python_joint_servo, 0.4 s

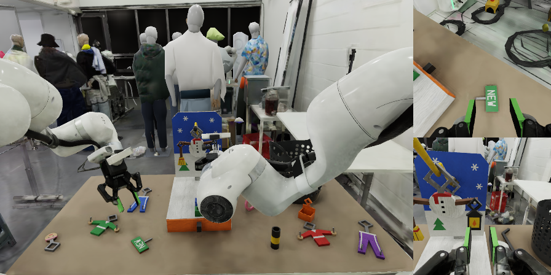R joints 32 -10 24 -139 -104 121 131, 469 -33 262, 100 -1 -9, 0 -100 3, 29. L joints -16 2 10 -122 -30 88 144, 381 249 137, -54 -47 -70, -66 75 1, 48. Camera -309 -14 611, 94 1 -34, 1 -100 -2
right.servo_j([0.557, -0.174, 0.419, -2.417, -1.822, 2.111, 2.291])
right.gripper.move(0.029)
left.servo_j([-0.276, 0.032, 0.180, -2.125, -0.516, 1.536, 2.516])
left.gripper.move(0.048)

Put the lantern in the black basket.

right.servo_j([0.559, -0.158, 0.426, -2.428, -1.883, 2.101, 2.349])
left.gripper.move(0.047)
